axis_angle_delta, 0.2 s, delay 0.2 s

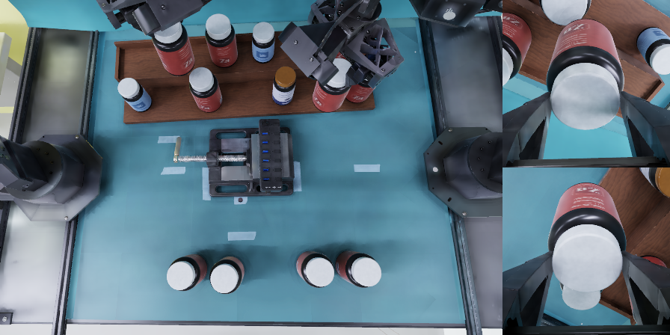R 144 -138 214, -2 -3 -100, 80 60 -3, 47. L 212 158 254, -1 3 -100, -54 84 3, 48. Camera -133 4 676, 22 3 -97, -1 -100 -3

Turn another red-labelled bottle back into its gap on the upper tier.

right position: 5.0 -0.1 -2.7; rotation: 0.05 -0.03 -1.00 20.6; gripper: 3.5
left position: 5.9 0.6 -1.7; rotation: -0.05 0.02 -1.00 19.6; gripper: 3.5
